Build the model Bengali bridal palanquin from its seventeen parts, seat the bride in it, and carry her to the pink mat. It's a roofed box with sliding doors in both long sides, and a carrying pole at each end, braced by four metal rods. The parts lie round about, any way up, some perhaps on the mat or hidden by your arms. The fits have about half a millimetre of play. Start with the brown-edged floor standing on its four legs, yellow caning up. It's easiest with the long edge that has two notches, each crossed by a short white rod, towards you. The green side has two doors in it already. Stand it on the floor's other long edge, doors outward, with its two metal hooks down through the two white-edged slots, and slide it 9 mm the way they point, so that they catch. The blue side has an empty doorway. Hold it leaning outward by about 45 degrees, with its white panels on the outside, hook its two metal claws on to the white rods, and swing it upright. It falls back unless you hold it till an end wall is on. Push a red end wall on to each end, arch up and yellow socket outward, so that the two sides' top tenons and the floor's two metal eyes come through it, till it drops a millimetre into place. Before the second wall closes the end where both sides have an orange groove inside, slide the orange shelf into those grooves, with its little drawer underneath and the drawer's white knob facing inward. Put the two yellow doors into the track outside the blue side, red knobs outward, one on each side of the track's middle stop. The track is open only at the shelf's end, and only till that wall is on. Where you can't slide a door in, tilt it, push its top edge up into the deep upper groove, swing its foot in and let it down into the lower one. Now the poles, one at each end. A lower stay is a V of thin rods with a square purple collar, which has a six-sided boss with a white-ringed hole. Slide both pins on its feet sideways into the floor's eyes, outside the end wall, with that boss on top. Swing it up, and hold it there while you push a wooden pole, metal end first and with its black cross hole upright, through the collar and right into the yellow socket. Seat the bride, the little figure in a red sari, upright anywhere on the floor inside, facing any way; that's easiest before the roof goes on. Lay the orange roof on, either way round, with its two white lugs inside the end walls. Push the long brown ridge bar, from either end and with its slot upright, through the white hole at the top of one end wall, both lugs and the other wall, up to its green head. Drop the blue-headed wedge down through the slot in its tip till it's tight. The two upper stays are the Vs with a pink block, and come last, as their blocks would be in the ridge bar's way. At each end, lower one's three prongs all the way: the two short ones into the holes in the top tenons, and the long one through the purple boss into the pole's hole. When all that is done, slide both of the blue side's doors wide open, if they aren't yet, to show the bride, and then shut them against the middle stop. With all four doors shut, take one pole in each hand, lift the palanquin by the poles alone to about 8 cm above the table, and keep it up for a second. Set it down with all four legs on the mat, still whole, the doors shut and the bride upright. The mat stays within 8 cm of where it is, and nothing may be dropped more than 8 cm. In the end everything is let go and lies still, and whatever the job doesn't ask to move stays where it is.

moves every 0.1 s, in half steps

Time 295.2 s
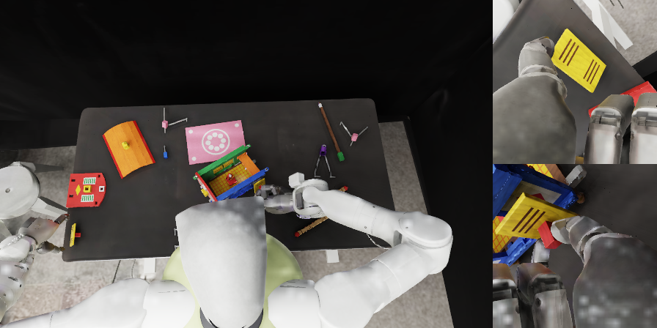C571 R520785327453553570583500556010e613708273 L349792287489599500492499600086e374683219

R497504504
hold
hold
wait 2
R504500501
R506500501
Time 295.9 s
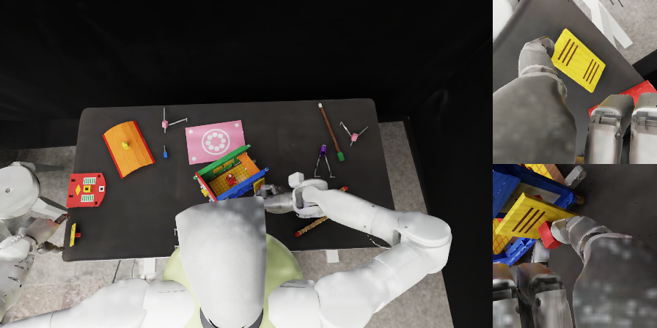C571 R520785327453554570583501555010e613708273 L348792287489599501493499600086e374683219

R506500499
hold
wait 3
R500500502
R497500506
R497498508
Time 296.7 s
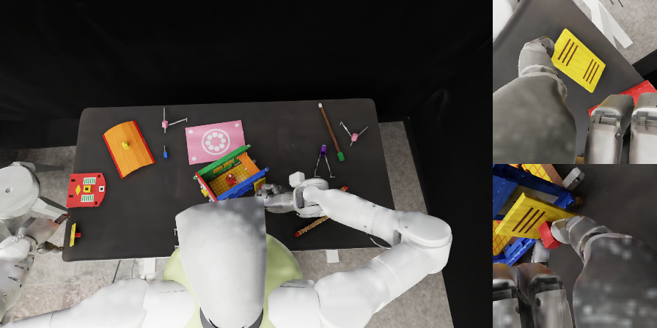C571 R520785328453554570583500555010e613708273 L349792287489599501493499600086e374683219

R497498508
R497500506
R495500505
R497500504
R497500506e499512496
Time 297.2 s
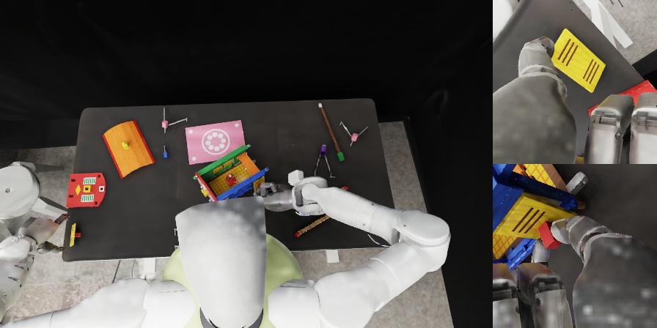C571 R520785329453554570583500555010e612708274 L349792287489599501493499600086e374683219

R497500508e499514496
R497502506
hold
R500496502
R500494502
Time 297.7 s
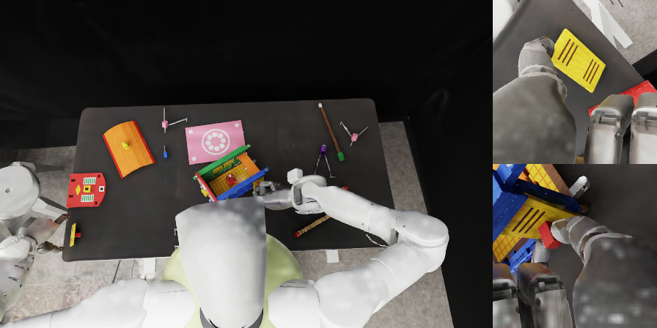C571 R519785330453554570583500556010e612710274 L349792287489599501493499600086e374683219

R500494502
R500496500
R500494500e504510491
R500494502502500502493e504512489
R500494502504500503493
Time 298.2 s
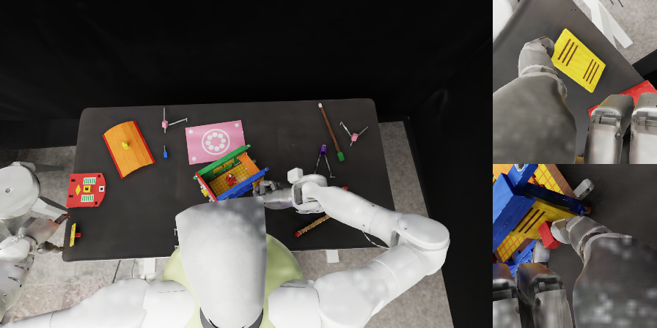C571 R519783331452553570583501556010e613711272 L349792287489599501493499600086e374683219

hold
R500498502508500503493
R499498504511500506493
R499500504511500508493
R497500506513500508493
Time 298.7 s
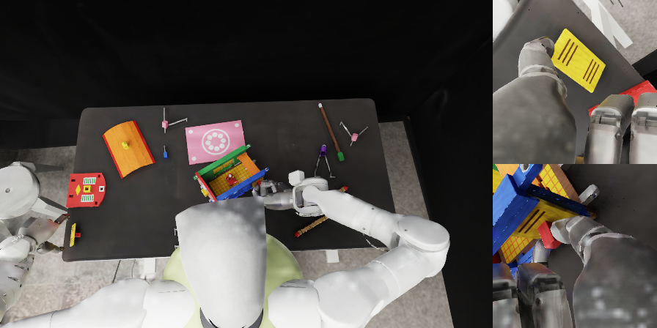C571 R518783331450544574583500556010e613712271 L349792287489599501493499600086e374683219

R497502506513502508493
R497504504513502508493
R500504502507500505493
R500506502
R500508500
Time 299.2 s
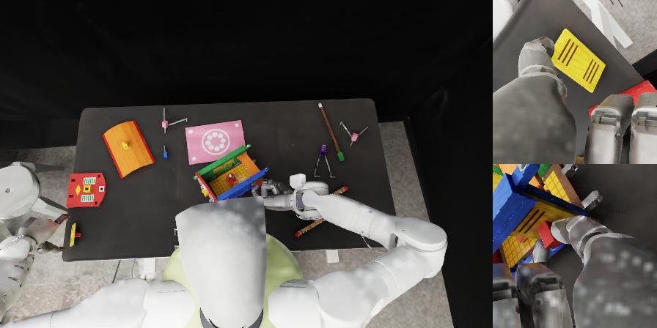C571 R518784332448537577583500556010e613714271 L349792287489599501493499600086e374683219

R500504500
hold
Re501508494
Re501508494
hold
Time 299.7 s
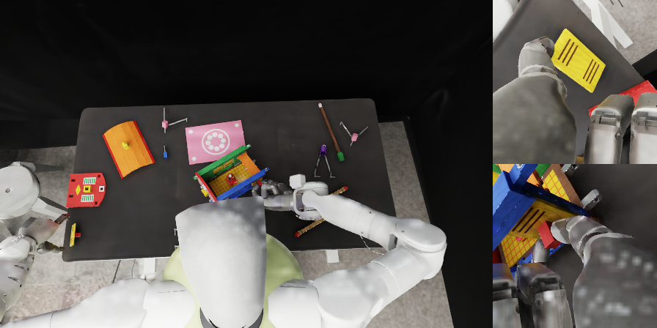C571 R518784332448537577583500556010e613715270 L349792287489599501493499600086e374683219

hold
hold
hold
hold
hold
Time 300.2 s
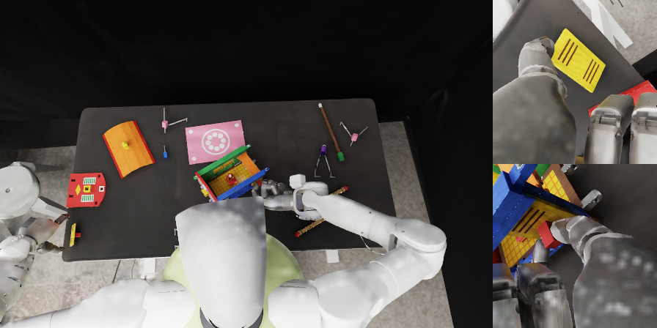C571 R518784332448537577583500556010e613715270 L349792287489599501493499600086e374683219

R500500498500500500518
R503500496500500500518
R502500498500500500512
hold
hold
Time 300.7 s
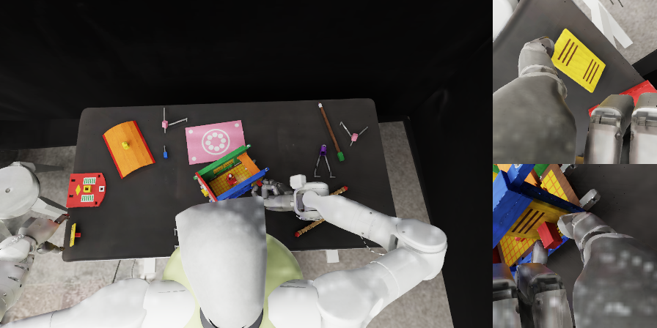C571 R518784331448537577583500556023e613715270 L348792287489599501493499600086e374683219

hold
L500504500
L502506500
L502506500
L502506500500500498500
L502508500
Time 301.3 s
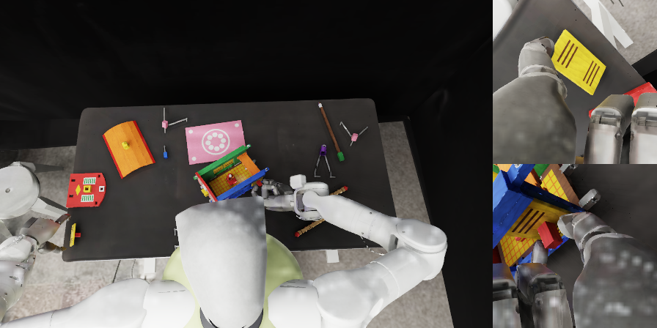C571 R518784331448537577583500556023e613715270 L349793288489599501493498600086e374684220

L504508499
L504506501
L502506500500500498500
L502508500
L502506500
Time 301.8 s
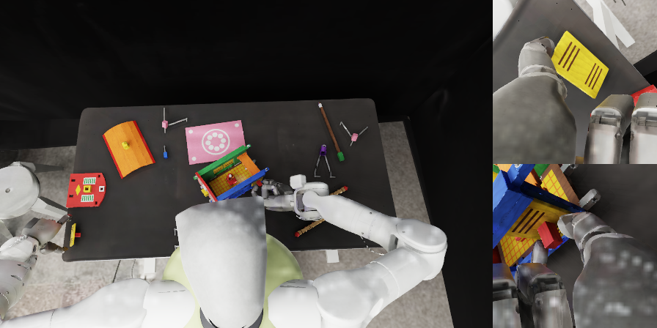C571 R518784331448537577583500556023e613715270 L349795288490600501493498600086e374685221

L502506500
L502506500
L502508500498498498500
L502508500
L504508499
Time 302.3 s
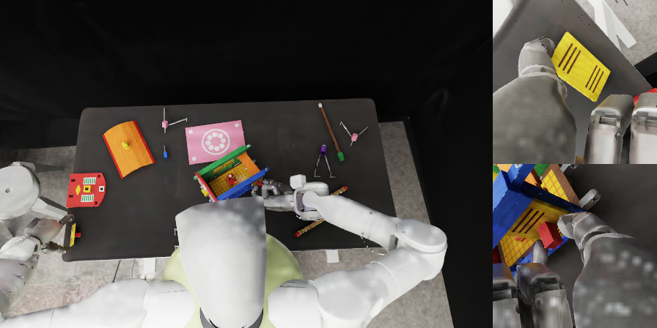C571 R518784331448537577583500556023e613715270 L350797288491600500492499600086e373686222

L502506498
L502506500
L502506500
L502506500500500498500
L502506500
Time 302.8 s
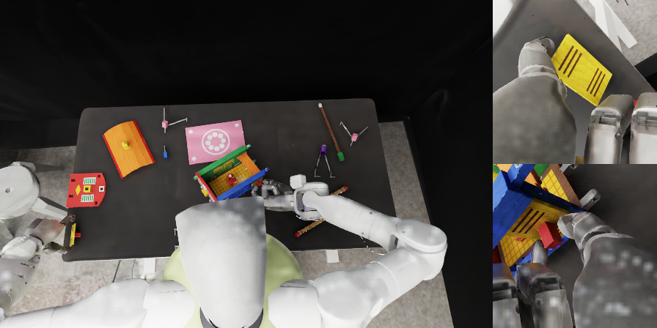C571 R518784331448537577583500556023e613715270 L350798288492600500492499600086e373686223

L504508501
L502508500
L502506500
L502506500
L502506500
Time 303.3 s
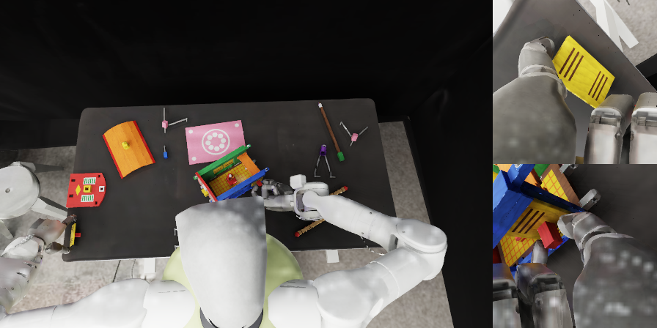C571 R518784331448537577583500556023e613715270 L351800288492600500493499600086e373687224

L502508500
L502508500
L502506500
L502506498
L502504498500500500460
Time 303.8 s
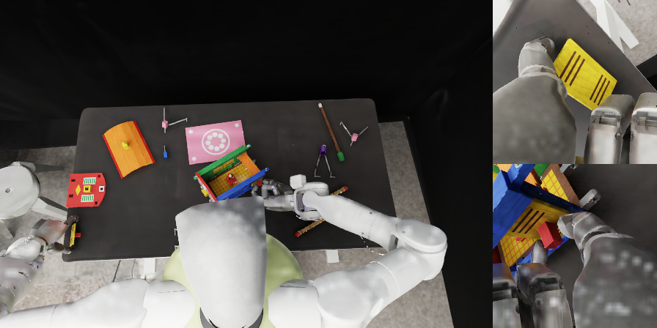C571 R518784331448537577583500556023e613715270 L351802288492600500493499600078e373688225

L500502500500500500460
L500500500500500500460
L500500500500500500460
L500500500500500500460
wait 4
R511478484 L502476500
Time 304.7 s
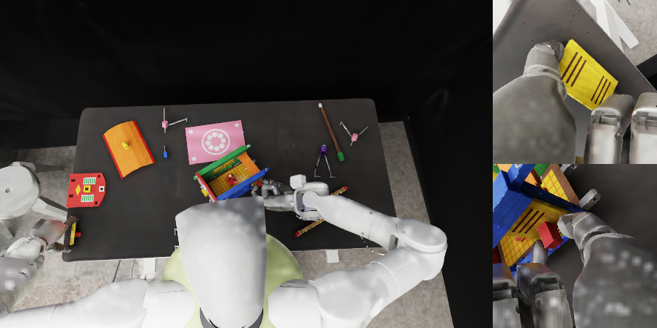C571 R519783331448537577583500556023e613714269 L352801288492600501493499600070e373688224

R522456467 L502450500
R516464480504500499500 L507460505500500498490
R503480494507498497500 L517480509
R498484500509496497500 L522486512500502498490
R500484500509496497500 L520486512500504498490
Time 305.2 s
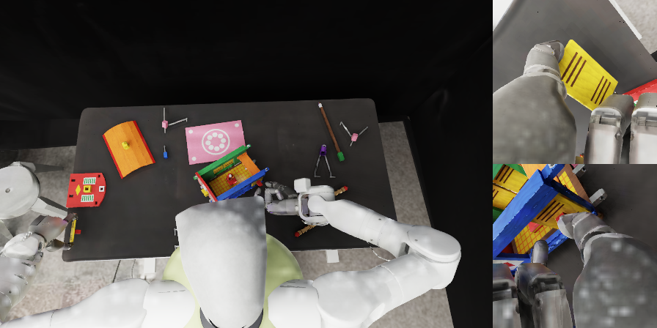C571 R521776327447534577581496558023e617710265 L355794290494600501494499600070e374684220

R498484500509498497500 L520486512
R498484502509498497500 L520484512498502498490
R500486502507498497500 L519486509
R498490502507498497500 L521490510
R495490503509496497500 L520490512500502498490
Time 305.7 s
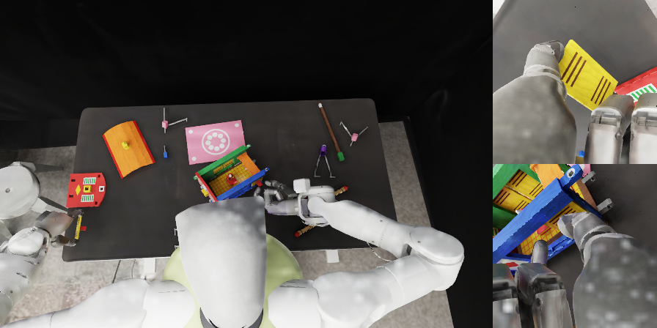C571 R520773327445530578580490560023e618708264 L361791292495600500495500600070e374683219

R495488505509496497500 L522488512
R493488505509496497500 L524488512498502498490
R493488505509496497500 L522490512
R495488505509496497500 L522490512498504498490
R495488503509496497500 L522488512
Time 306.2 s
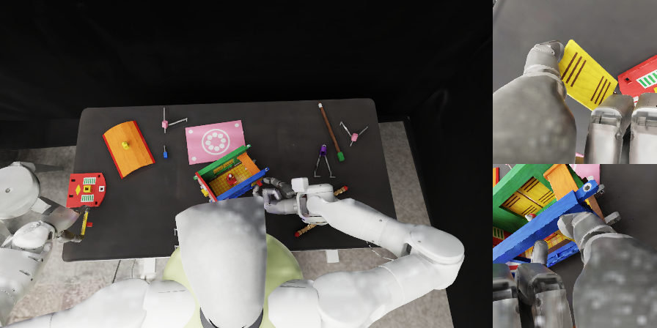C571 R518769328443525578577484562023e617708265 L367788295497600499498501600070e374683218

R495492503509498497500 L521490510
R495492503509498497505 L519492509500502498490
R495488503509496497505 L520490512
R495488505509496497500 L524488512500502498490
R493490505509496497500 L522488512498502498490
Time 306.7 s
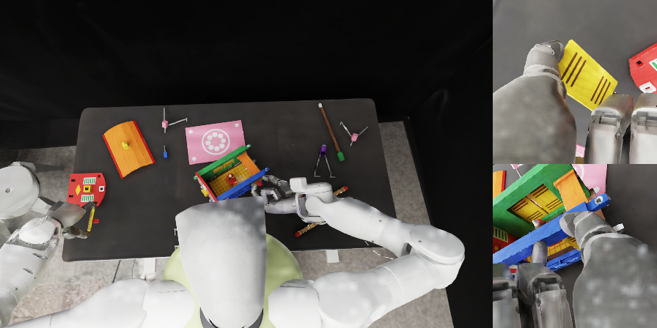C571 R517767329441520578574477563027e617708265 L373785298499600498500502600070e375682218

R493488505509496497500 L522490512
R493488505509498497500 L524490512501502496490
R493488503509498497500 L524488512
R495490503506496499500 L521490510498502498490
R497490506508496499500 L519492509
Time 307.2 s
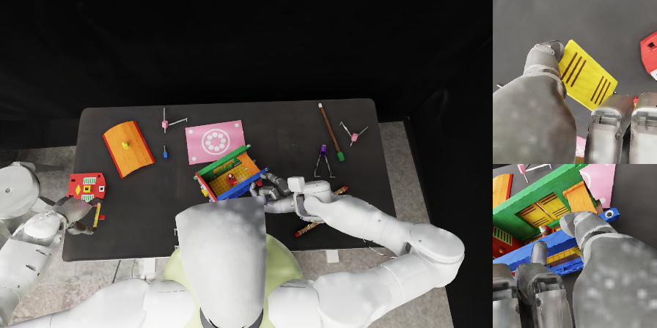C571 R515764330438516577572471563027e617707266 L379783301501600497501503600070e374683218

R495490503509496497500 L522490512500502498490
R493488503509498497500 L522488512500504498490
R493490505509496497500 L524490512
R493490505509496497500 L524490512498502498490
R493488503509496497500 L524488512
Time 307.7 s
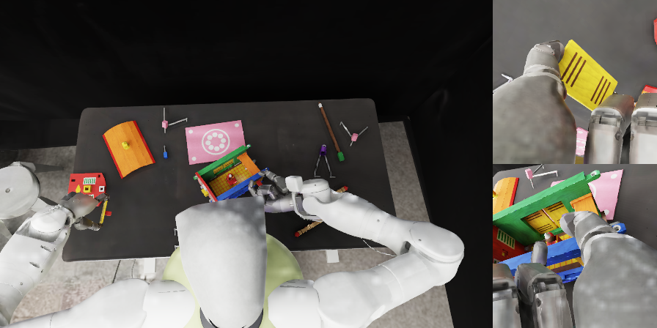C571 R514761330436511576569464563027e617707266 L385780304502600496503503600070e374683219

R495488505509496497500 L524488512501502496490
R495490505509498497500 L518492511
R495492503509498497500 L519492509498502498490
R495490503509496497500 L522490512
R493490503509496497500 L524488512500504498490
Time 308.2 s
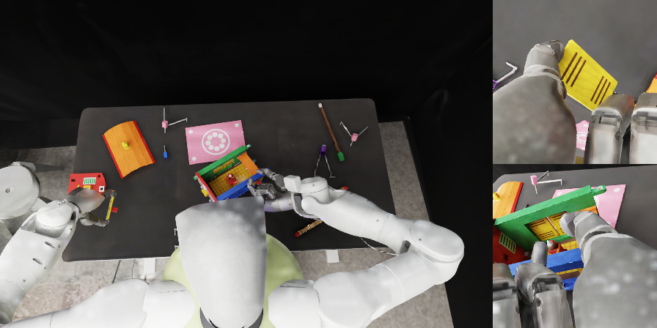C571 R512759331434507575566458562027e617707267 L391778307504600496505504600070e374684220

R493490503509496497500 L524488512
R493490505509496497500 L524490512498502498490
R493488505509496497500 L524490512
R493490503509496497500 L524488512498502498490
R495492503506498499500 L521490510
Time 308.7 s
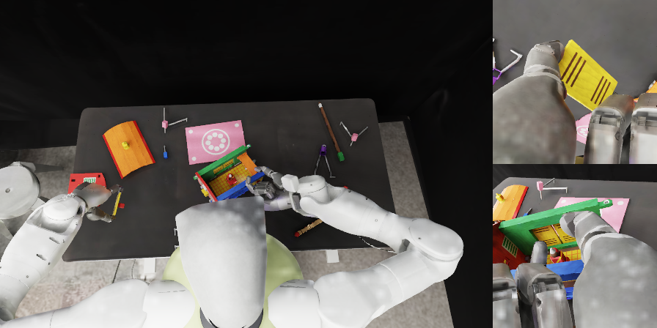C571 R511756332431503572562452561027e616707268 L397775309506600495507505600070e373686222

R495492503506498499500 L521492510500502498490
R493490505509496497500 L522490512501502496490
R493490505511496498500 L524488512
R495492503509496497500 L524488512498504498490
R495492503509496497500 L524490512
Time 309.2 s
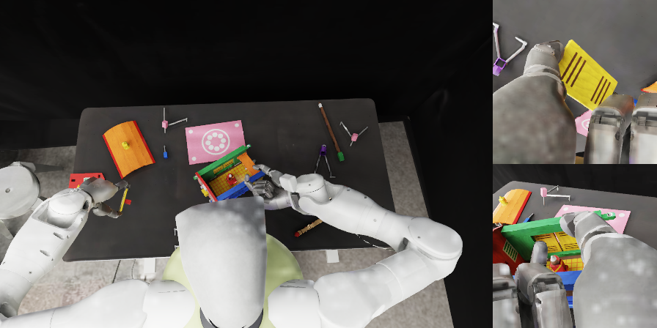C571 R509754333429499570560446560027e616707269 L402773312508600494509505599070e373687223

R493492503509496497500 L524490512
R493492505509496497500 L524488512500502498490
R495492505508498499500 L519490509
R495492503506498499500 L519492509498502498490
R493492503509496497500 L522490512
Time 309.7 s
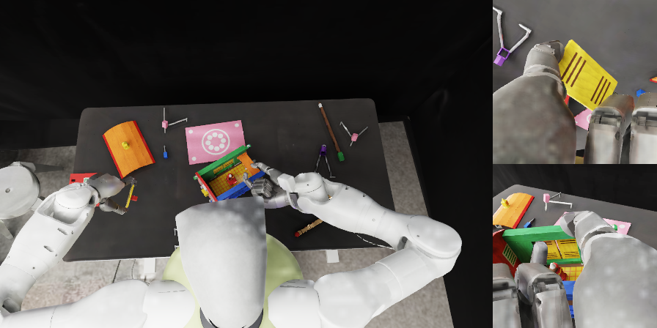C571 R508752334426495568556440557027e615707270 L408770315509599493511506599070e373689226

R493492503509496497500 L524488512501502496490
R493494503509496497500 L524488512
R493492505509496497500 L524490512498504498490
R493492505509496497500 L524490512
R493492503509496497500 L527488511500502498490
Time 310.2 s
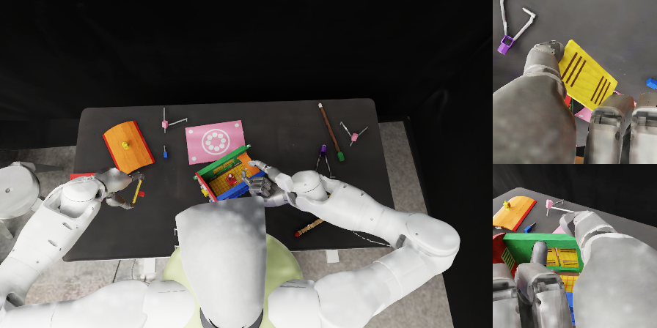C571 R506750335424492564553435554027e615707271 L414768318511599492513506599070e372691229

R495494503506498499500 L521490510
R495494503508498499500 L519490509498502498490
R495494503509496497500 L522490512
R493494503509496497500 L524490512500502498490
R493496503509496497500 L524488512501504496490
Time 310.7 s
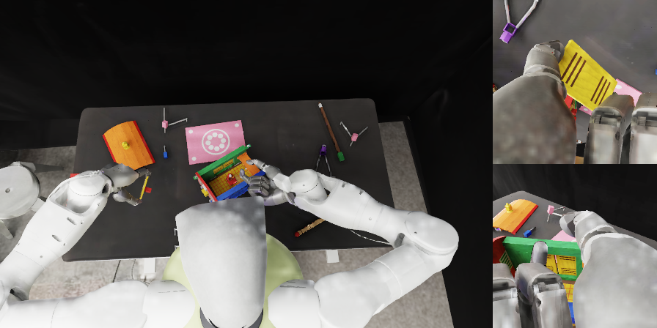C571 R505749335422489561550430551027e614707272 L420765321513599492515507599070e372692233

R493494505509496497500 L524488512
R493494505509496497500 L524490512498502498490
R493494503509496497500 L525490510
R495494503506498499500 L521490510
R495496503508498499500 L521490510500502498490
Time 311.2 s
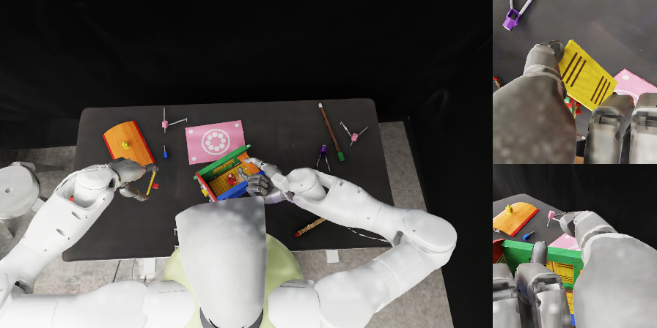C571 R503747336419486557546424547027e613706274 L426762324515598491517507598070e372695237

R495496503509496497500 L522490512499504496490
R493494505509496497500 L524488512
R493496505509496497500 L525488510
R493496503509496497500 L524488512500502498490
R493494503509496497500 L524490512
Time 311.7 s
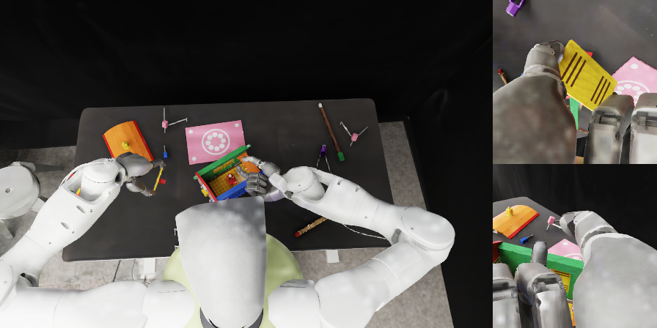C571 R502746337417484553543420542027e612706275 L432760326516598490519507598070e373696242

R493494503509496497500 L524490512498504498490
R495496503508496499500 L519490509
R495496503508496499500 L521490510
R493496503509496497500 L523490510500502498490
R493496503509496497500 L525488510
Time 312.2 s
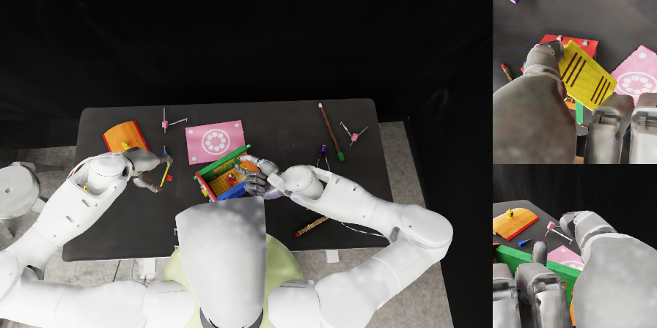C571 R500745338414482548539416537027e611706277 L438757329518598488522508597070e374698247

R493498503509496497500 L524488512498502498490
R493498505509496497500 L524488512499502496490
R493496505508496499500 L524488512
R493496503508496499500 L524490512500502498490
R496496501507498497500 L521492510
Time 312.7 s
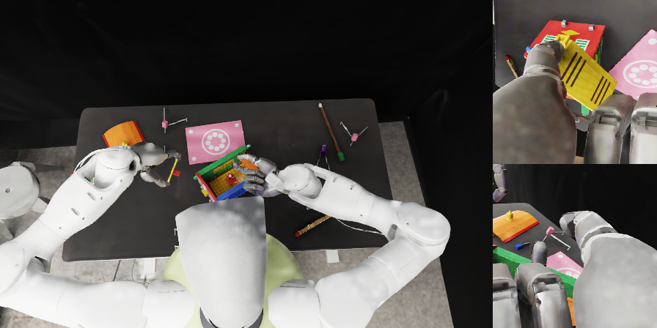C571 R499745339413480544536413532027e610706278 L444755332520597487523508597070e375700252

R495496503507498497500 L519490509498502498490
R493498503509496497500 L523488510
R493498503509496497500 L524488512500504498490
R493498503508496499500 L524490512
R493496503508496499500 L525490510498502498490
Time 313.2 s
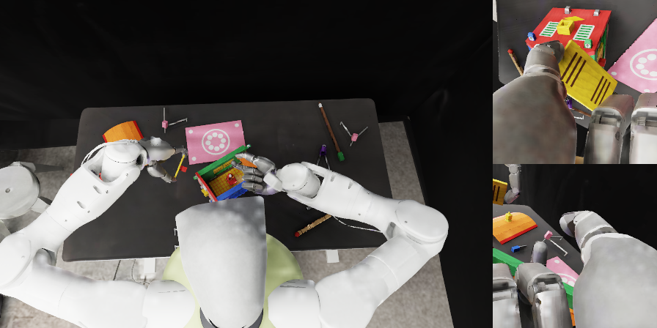C571 R497744339411479540533410527027e609706279 L450752335521597487525508596070e377701257

R493496503509496497500 L525488510
R493496505509496497500 L524488512498502498490
R493498503506496499500 L519490509
R493498503509496497500 L521490510500502498490
R495498503509496497500 L522490512500504498490
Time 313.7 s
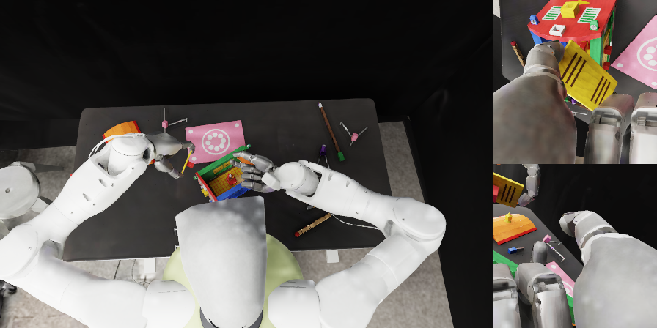C571 R495744340409478535530407520027e608706281 L456749338523596485527509596070e380703263

R495496503509496497500 L524488512
R493496503509496497500 L525488510498502498490
R491496503508496499500 L525488510
R493498503508496499500 L524490512500502498490
R493498503509496497500 L524490512501504496490
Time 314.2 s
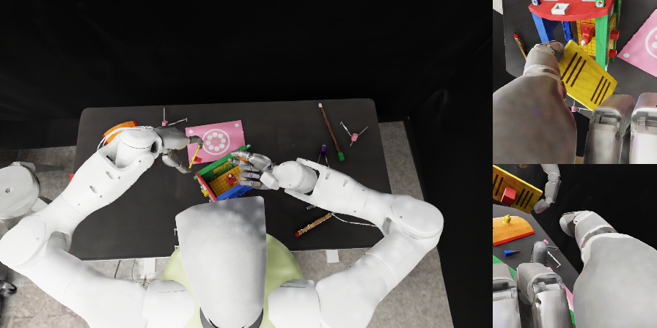C571 R494743341407478530527405514027e607706283 L462747341524596484530509595070e383703268

R493496503509498497500 L519490509
R495496503506498499500 L517490507e507486516
R496498501506496499500 L517492507498502498490e507486516
R496498501506496499500 L517490509
R496498501504498499500 L515492507
